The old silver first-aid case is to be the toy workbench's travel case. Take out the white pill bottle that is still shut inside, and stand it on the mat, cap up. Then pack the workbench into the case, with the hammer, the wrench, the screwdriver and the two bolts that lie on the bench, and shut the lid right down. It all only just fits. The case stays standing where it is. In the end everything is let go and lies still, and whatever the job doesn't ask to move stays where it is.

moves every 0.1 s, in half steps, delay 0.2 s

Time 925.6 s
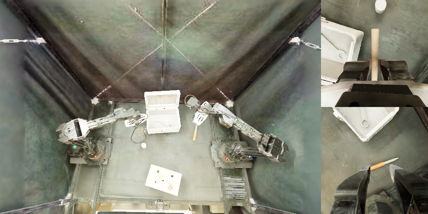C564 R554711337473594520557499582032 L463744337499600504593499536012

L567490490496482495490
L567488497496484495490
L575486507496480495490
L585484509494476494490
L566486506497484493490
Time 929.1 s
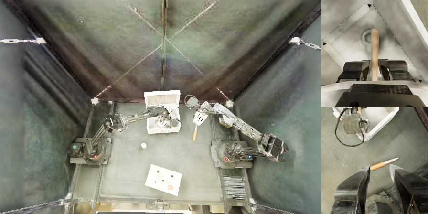C564 R554711337473594520557499582032 L510772350508600495554500584012

L502490501
L503490502
L503490502
L502492501
L502492501
L501492503
L501490503
L501490503
L501492503
L502494501
L502496501
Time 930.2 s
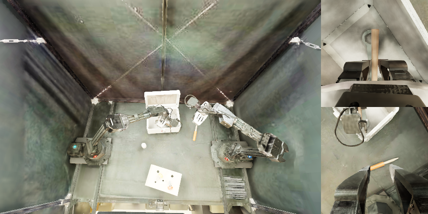C564 R554711337473594520557499582032 L510772350509599495555499584012

hold
hold
R507528497497516498500 L500498500500500500515
R515554496491532496500 L500498500500500500515
R518566491487536494506 L502468501500500500512
R518564488487532494506 L500440500
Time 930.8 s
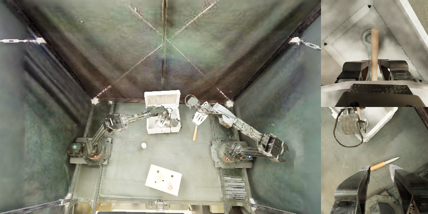C564 R554713337475595520562500578032 L510771350509599495555499584019

R515556488489524495500 L502428501
R514554490490522493500 L503422502
R514554490490524493500 L502420504
R514554490490524493500 L502414504
R511542491492516494500 L502436501
